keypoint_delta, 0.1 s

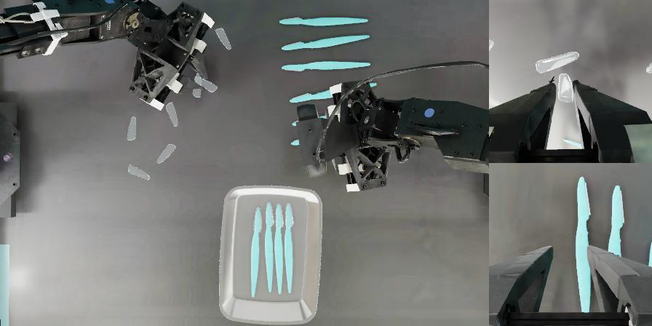R 118 820 45, -34 94 -5, -17 -1 99, 22. L -92 837 146, 33 92 -21, 52 1 85, 13. Camera 870, -2 100 1, 100 2 0

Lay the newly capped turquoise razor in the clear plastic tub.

R501506507501499493499500502 L504494490498498492512498513
